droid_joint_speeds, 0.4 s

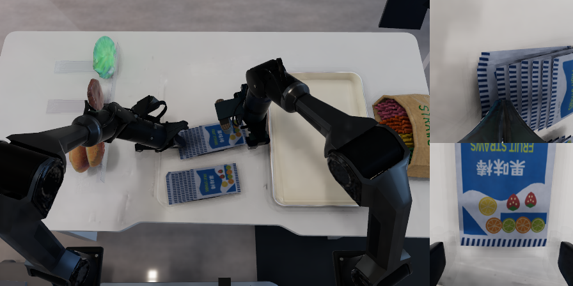R joints 32 121 -88 6 61 -73, 337 -65 37, -5 10 -99, 97 22 -3, 92. L joints -17 106 -48 -62 34 24, 300 101 25, 12 -55 -82, 16 -81 57, 0. Camera -25 -1 857, 36 2 -93, 1 -100 -1

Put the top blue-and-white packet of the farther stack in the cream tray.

[0.00, 0.02, 0.01, 0.00, -0.03, -0.01, 0.08, 0.03, 0.05, 0.02, -0.04, -0.02, 0.11, 1.00]
